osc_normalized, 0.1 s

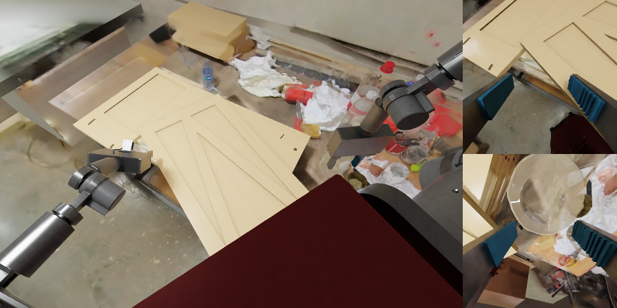R 164 -551 221, -5 -3 -100, -46 -89 5, 72. L 569 7 206, 59 -35 -73, -59 -80 -8, 74. Base. Head -31 57. Camera 47 -42 844, 46 -29 -84, -53 -85 1

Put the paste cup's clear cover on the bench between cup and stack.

[0.013, 0.021, 0.000, 0.002, -0.002, -0.009, -0.77, 0.000, 0.000, 0.000, 0.000, 0.000, 0.000, -1.00, 0.000, 0.000, 0.000, 0.000, 0.000]
